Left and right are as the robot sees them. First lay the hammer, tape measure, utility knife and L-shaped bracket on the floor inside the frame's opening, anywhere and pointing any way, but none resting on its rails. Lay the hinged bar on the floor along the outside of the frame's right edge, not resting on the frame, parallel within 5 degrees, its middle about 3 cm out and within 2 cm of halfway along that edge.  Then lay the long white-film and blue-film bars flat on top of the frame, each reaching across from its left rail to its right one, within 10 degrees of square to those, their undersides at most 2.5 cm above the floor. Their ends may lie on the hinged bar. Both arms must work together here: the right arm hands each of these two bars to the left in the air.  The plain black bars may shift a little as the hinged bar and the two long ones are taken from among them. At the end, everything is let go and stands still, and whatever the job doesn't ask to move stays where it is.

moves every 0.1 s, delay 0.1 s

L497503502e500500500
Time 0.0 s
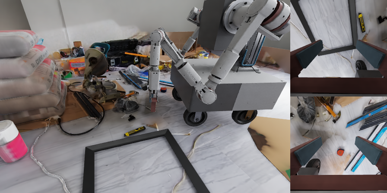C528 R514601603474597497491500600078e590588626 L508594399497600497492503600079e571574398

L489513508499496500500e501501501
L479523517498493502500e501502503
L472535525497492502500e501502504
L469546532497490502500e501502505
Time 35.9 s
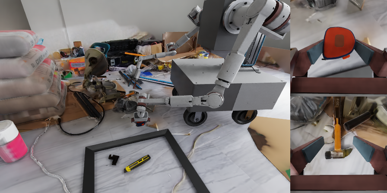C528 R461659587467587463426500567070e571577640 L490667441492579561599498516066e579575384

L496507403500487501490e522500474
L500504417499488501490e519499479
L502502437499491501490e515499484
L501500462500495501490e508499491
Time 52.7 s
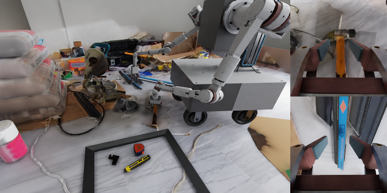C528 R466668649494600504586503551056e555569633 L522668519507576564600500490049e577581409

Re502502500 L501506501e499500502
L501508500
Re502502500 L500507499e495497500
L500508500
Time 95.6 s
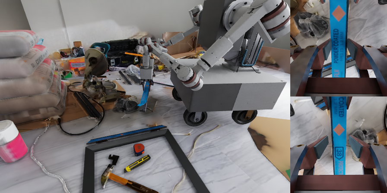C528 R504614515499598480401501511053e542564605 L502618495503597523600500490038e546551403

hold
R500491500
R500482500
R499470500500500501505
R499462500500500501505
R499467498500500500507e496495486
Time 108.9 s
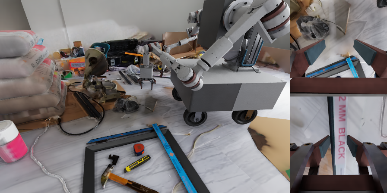C528 R542651649484599505528499596042e629549683 L502616497502597525599501489070e546552403

R446469432498474501490e451549468
R446462433499473502490e444542466
R455462441500475502490e446532469
R465466454500480502490e455521474
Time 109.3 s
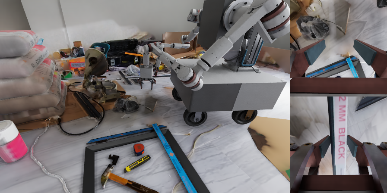C528 R521636622483598498488500599042e611566672 L502616497502597525599501489070e546552403

R479477473500488502490e472511484
R491491489500496501490e489504494
R498499498
hold
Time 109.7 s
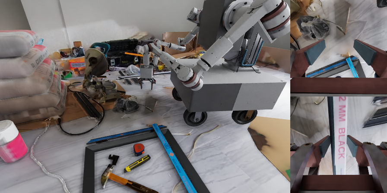C528 R516631614482598496477500597042e601570666 L502616497502597525599501489070e546552403

hold
hold
R497503487498497500490e495503495
R490510453495487498490e477512479
R483515411493475497490e453521457
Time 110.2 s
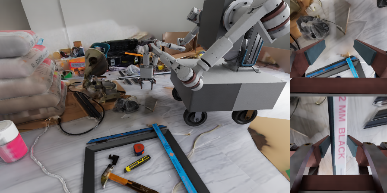C528 R513634601485598490464504593042e591573656 L502616497502597525599501489070e546552403

R478512376492465497490e433520439
R479503355493457499490e419511424
R483492353496452503490e416497417
R487482367501452506490e419482417
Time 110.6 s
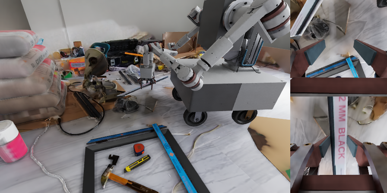C528 R506635549496597476419511558042e568576634 L502616497502597525599501489070e546552403

R491479393504458507490e431472424
R493481423505467507490e450471440
R495487456504481506490e471479463
R499495484502493502490e490492486
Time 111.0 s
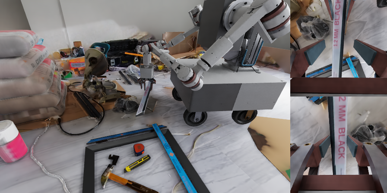C528 R504628515497598480401499512042e546568609 L502616497502597525599501489070e546552403

R500499497
hold
hold
hold
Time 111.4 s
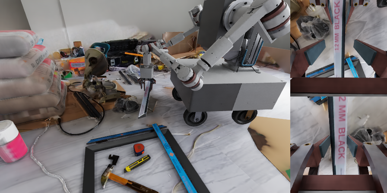C528 R504628515498598481401500511042e544566607 L502616497502597525599501489070e546552403

R500492503499500501490
R501485505
R501483504499500501490
R500482503e503503500
R499483502e503503496
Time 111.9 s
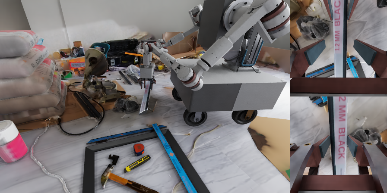C528 R504621517496598480401498511042e544566608 L502616497502597525599501489070e546552403

R500484499
R500484499
R500485500
R500492500
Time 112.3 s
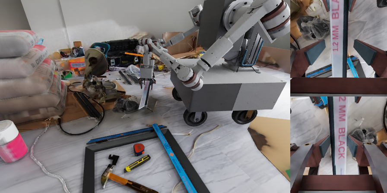C528 R504615517496598480401499511042e543565607 L502616497502597525599501489070e546552403

Re503503498
Re504504498
hold
hold
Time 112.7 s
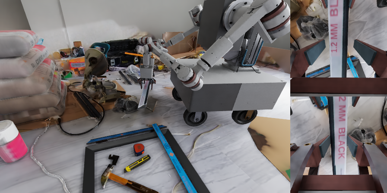C528 R504614517496598480401499512042e543565606 L502616497502597525599501489070e546552403

hold
hold
hold
L500500500500500500460
L500500500500500500460
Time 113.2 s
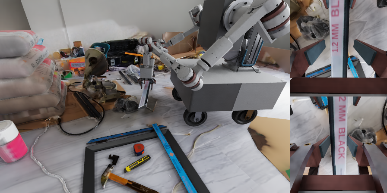C528 R504614517496598480401499512042e544566606 L502616497502597525599501489060e546552403

L500500501500500500460
L500500500500500500460
L500500500500500500460
L500500500500500500460
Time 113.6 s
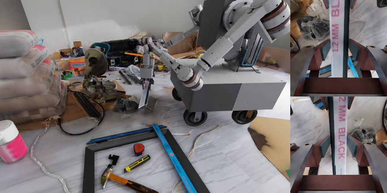C528 R504614517496598480401499511042e544566606 L502616497502597525599501489043e546552403

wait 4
R500500499499500500518
R500500500499500500518
R500500500500500500516
R500500500500500500505
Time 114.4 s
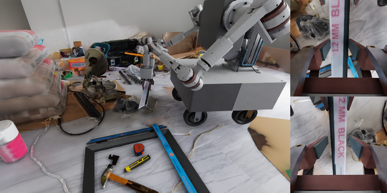C528 R504614516496598479401499511058e544566606 L502618496502597524599500490043e546552403

hold
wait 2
R500491500
R500482500
R499470499
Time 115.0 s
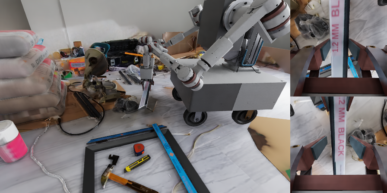C528 R504610517496598479401499511058e542564606 L502618496502597524599500490043e546552403

R499462499
R499467499e495494487
R499475499e499499486
R500487498
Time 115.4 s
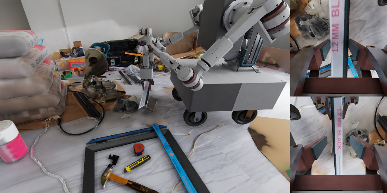C528 R504597516496598479401499512058e539561603 L502618496502597524599500490043e546552403

R500497499
hold
hold
L500507493501499499490e504504495
L501523475503496496490e516515479
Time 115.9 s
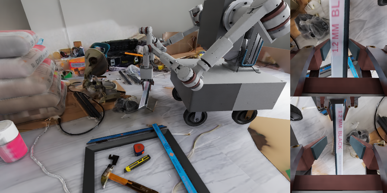C528 R504596516497598479401499511058e539561601 L502618495502597525600500491043e549554399

L505545448506491493490e534528459
L510563420508487491490e553535440
L517574392506484492490e569531430
L525578366503482495490e582522424
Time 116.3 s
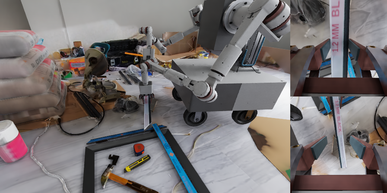C528 R504596516497598479401499511058e539561601 L505642464507593536599490507043e567563380

L535571349499483499490e588507424
L525538410497491499490e551500458
L528528407494493500490e546490462
L530525376493492505490e562480450
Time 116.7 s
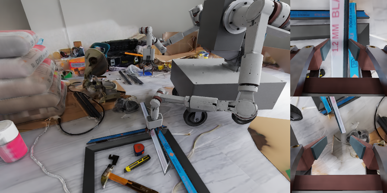C528 R504596516497598479401499511058e539561601 L514661418499593537597492523043e595565355

L536520366489492504490e559472452
L528506398491496504490e542474465
L519501440494499502490e523482481
L509501478e508494493
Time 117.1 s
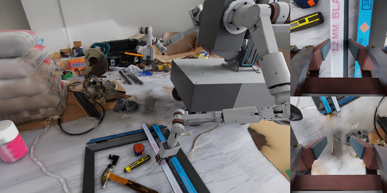C528 R504596516497598479401499511058e539561601 L527667372492597523595501532043e612557341

L502500496
hold
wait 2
L499506500503500501490
L499512500506500502490
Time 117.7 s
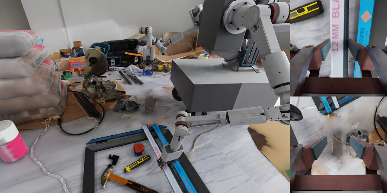C528 R504596516497598479401499511058e539561601 L526667372490596525595501531043e614556340

L500508500504499501490
L501509499502499500490
L500512501
L500514500502500500490
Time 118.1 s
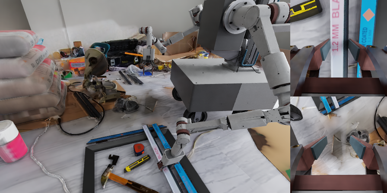C528 R504596516497598479401499511058e539561601 L527673372490595530595501531043e614558342

L500509500
L500503499500500500516
L500501500500500500516
L500500500500500500514
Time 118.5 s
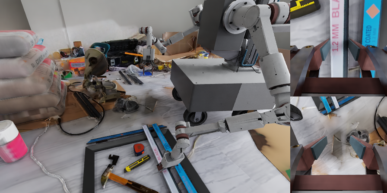C528 R504596516497598479401499511058e539561601 L527674372489595531595500532054e614559343

L500500500500500500505
hold
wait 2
L500491500
L500481500
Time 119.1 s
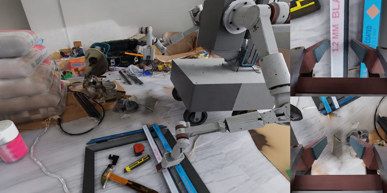C528 R504596516497598479401499511058e539561601 L527673372489595531595500532058e614558342

L501471500
L501463500
L500468498
L500477498
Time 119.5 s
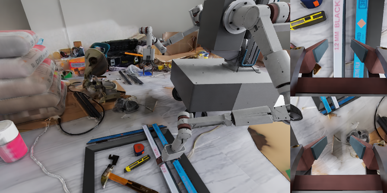C528 R504596516497598479401499511058e539561601 L526658372489594531595501532058e616552337

L500488499
L500497500
hold
hold
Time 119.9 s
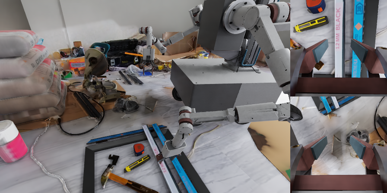C528 R504596516497598479401499511058e539561601 L526656372489594531595501532058e617550336

hold
hold
hold
hold
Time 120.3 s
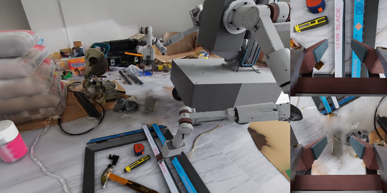C528 R504596516497598479401499511058e539561601 L526656372489594531595501532058e617550336

hold
hold
hold
hold
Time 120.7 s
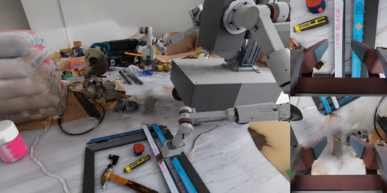C528 R504596516497598479401499511058e539561601 L526656372489594531595501532058e617550336

hold
hold
hold
hold
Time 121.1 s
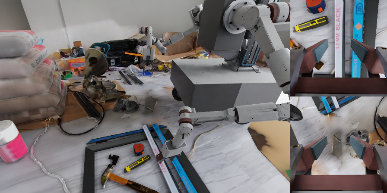C528 R504596516497598479401499511058e539561601 L526656372489594531595501532058e617550336

done
